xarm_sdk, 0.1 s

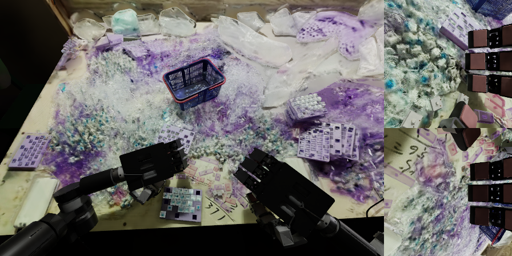R 327 -180 105, 1 85 -53, 99 5 11, 36, tips -23 92 161, -34 129 158, -38 149 132, -36 167 106. L 412 63 25, -33 -67 -66, -87 48 -5, 33, tips -21 -99 156, -33 -131 149, -40 -150 124, -38 -169 98. Camera 215 1 619, 53 -3 -85, -3 -100 2
right.set_servo_cartesian([326.6, -180.2, 105.3, 168.5, -57.5, 102.9])
right.set_gripper_position(259)
right.move_thumb(-22.7, 92.0, 160.9)
right.move_index(-33.8, 129.2, 157.6)
right.move_middle(-38.4, 148.6, 132.4)
right.move_ring(-35.9, 166.9, 105.8)
left.set_servo_cartesian([411.7, 63.4, 24.9, -175.8, -48.4, -122.2])
left.set_gripper_position(228)
left.move_thumb(-20.8, -99.3, 155.9)
left.move_index(-32.5, -131.1, 149.0)
left.move_middle(-39.5, -150.1, 124.1)
left.move_ring(-38.1, -169.1, 98.2)

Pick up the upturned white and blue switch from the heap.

right.set_servo_cartesian([326.5, -180.1, 105.2, 168.5, -57.6, 102.9])
right.set_gripper_position(252)
right.move_thumb(-22.4, 92.1, 160.9)
right.move_index(-33.7, 129.1, 157.6)
right.move_middle(-38.5, 148.3, 132.2)
left.set_servo_cartesian([411.7, 63.4, 23.9, -175.7, -48.4, -122.2])
left.set_gripper_position(223)
left.move_thumb(-20.4, -99.4, 155.7)
left.move_index(-32.5, -131.0, 148.9)
